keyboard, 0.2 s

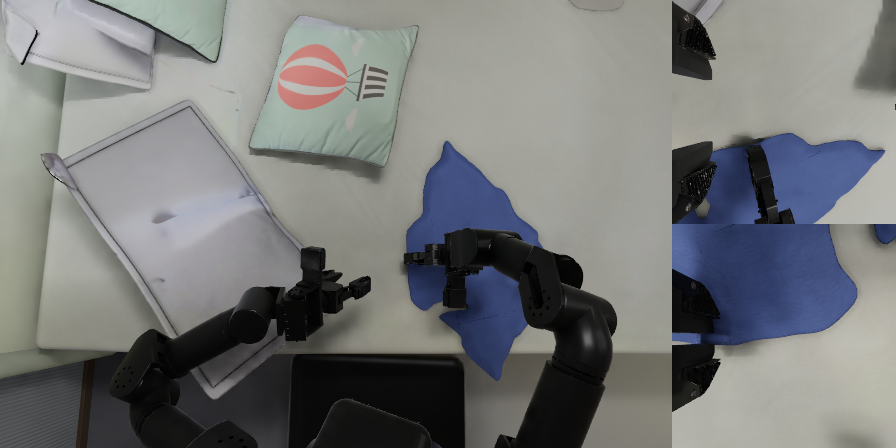R 102 1307 106, -44 90 -1, -90 -44 1, 9. L -59 1171 56, 41 84 36, 91 -37 -18, 57. Camera 1337, -8 98 16, 100 8 0

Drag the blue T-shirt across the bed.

R> f1 x9
